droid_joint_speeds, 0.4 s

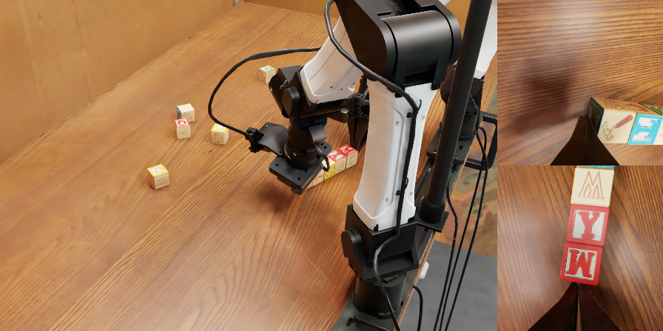R joints 19 72 24 -32 -22 -53, 163 -126 26, 6 42 -91, 97 -26 -6, 0. L joints -41 91 38 -17 4 -35, 218 35 24, 20 -30 -93, -16 -95 27, 0. Camera -114 841 673, 38 -72 -57, -88 -47 0

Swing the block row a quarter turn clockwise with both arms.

[0.70, -0.42, -0.23, 0.28, 0.56, 1.55, 1.00, 0.24, 0.49, 0.58, -0.44, 0.31, 1.12, 1.00]
